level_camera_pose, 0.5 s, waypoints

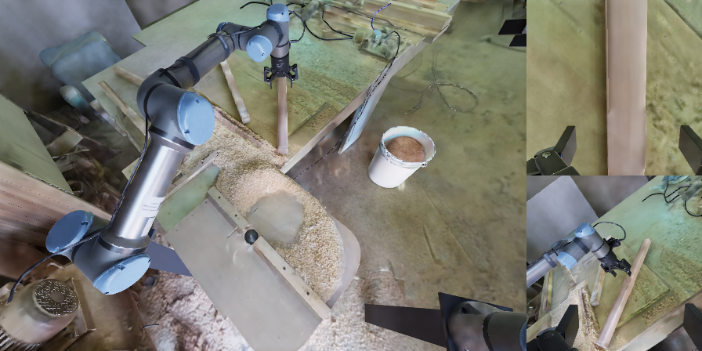R 429 255 424, -56 34 75, 79 50 36, 87. L 14 641 846, 1 100 8, 100 0 -4, 87. Camera 716, -10 86 50, 99 11 0
R607564356444534575579550536087 L503660462501600508600500496087

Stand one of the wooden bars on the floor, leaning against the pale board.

R607564356444534575579550537087 L504676462500600508600501496087
